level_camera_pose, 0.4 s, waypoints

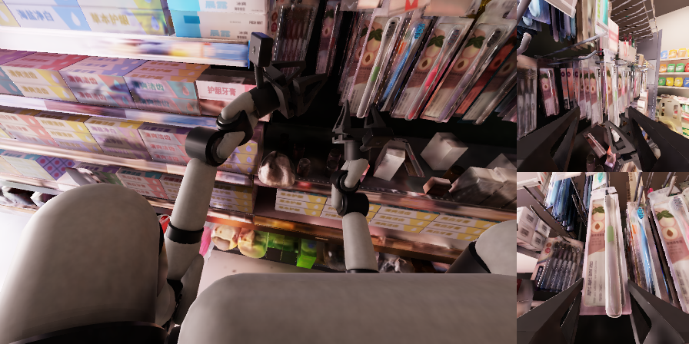R 242 247 466, 0 -72 69, 100 -1 -1, 54. L 105 159 430, 86 -32 41, 43 1 -90, 68. Base. Camera 563, 0 72 69, 100 0 0
R561562367500428569600499499054 L526540357586468541543501410068 B500500500

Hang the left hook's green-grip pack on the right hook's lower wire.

R562563372501427568600499498039 L526540357586468540543501410068 B500500499
